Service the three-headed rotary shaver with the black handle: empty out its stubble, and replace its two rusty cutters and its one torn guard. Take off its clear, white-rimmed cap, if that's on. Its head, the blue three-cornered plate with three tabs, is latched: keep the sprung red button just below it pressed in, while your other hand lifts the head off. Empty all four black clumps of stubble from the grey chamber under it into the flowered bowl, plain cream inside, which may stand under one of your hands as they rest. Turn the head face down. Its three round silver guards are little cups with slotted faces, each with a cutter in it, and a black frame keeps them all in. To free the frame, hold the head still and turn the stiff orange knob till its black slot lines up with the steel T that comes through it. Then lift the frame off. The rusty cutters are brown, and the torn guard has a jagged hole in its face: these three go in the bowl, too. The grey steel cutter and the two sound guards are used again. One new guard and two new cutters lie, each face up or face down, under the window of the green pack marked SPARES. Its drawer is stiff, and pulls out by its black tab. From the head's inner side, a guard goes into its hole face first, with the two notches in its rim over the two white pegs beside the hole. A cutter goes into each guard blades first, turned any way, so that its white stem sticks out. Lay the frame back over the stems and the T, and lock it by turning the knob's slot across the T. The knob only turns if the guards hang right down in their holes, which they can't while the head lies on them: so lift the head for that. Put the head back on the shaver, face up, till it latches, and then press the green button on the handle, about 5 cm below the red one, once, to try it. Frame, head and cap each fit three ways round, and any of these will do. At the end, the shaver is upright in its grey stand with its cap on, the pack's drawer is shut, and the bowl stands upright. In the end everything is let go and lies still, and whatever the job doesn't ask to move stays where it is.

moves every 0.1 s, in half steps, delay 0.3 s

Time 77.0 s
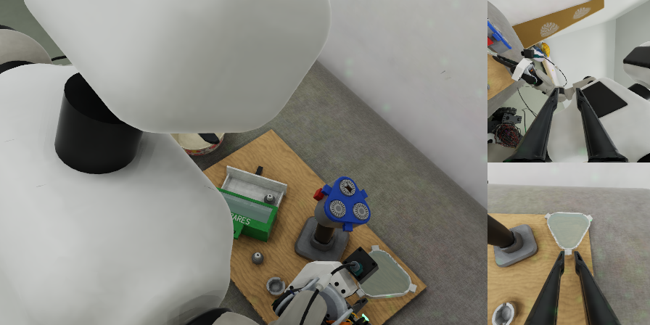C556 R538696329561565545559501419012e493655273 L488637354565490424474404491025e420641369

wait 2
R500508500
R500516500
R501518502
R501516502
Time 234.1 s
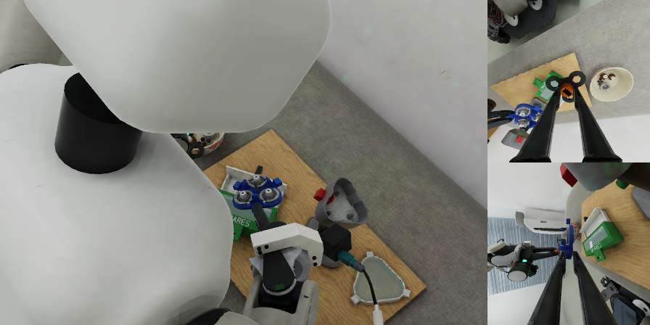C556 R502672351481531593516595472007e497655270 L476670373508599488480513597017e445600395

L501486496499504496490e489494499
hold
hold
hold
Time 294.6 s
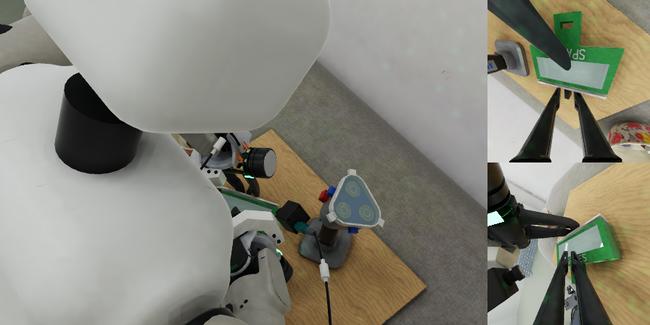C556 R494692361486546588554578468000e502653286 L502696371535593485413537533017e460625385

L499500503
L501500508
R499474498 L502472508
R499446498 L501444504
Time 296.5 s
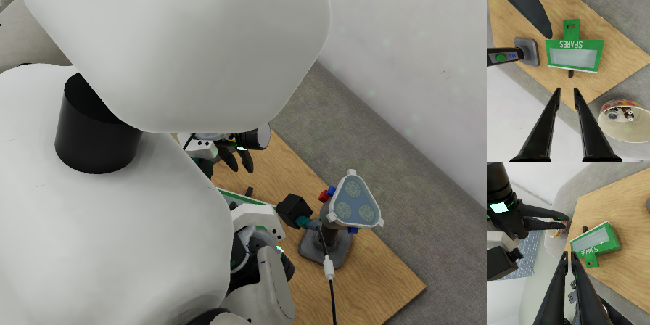C556 R493678355486547587554577467000e505654276 L498681375534593485413537533017e454616391

R501500502500500500516
R501500502500500500505
hold
hold
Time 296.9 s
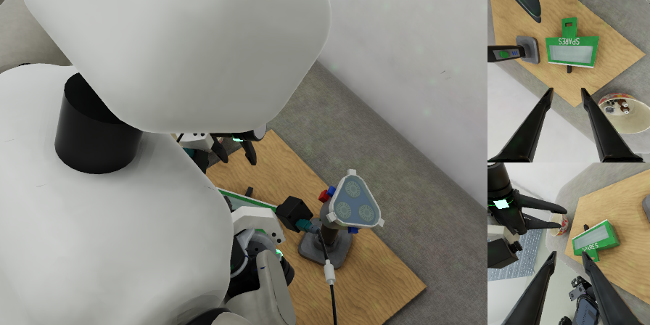C556 R493677354486547587554577467043e506653274 L498680376534593485413537533045e452614392

hold
hold
hold
hold
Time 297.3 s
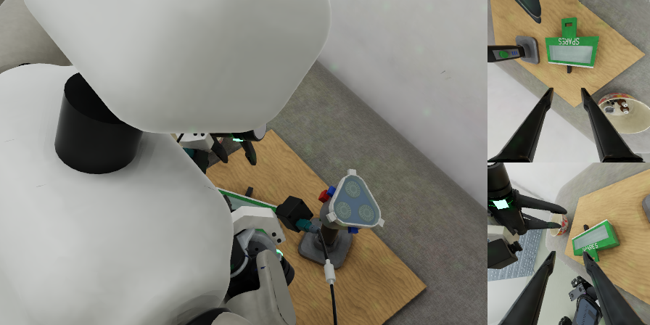C556 R493677354487547587554577467045e506653274 L498680376534593485413537533045e452614392

hold
hold
hold
hold
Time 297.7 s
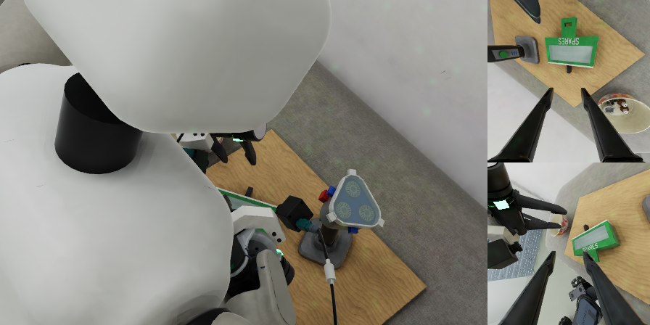C556 R493677354487547587554577467045e505653274 L498680376534593486413537533045e452614392

hold
hold
hold
hold
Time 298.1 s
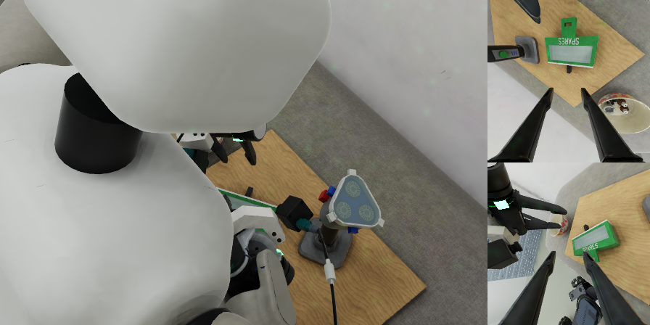C556 R493677354487547587554577467045e505653274 L498680376534593486413537533045e452614392

done
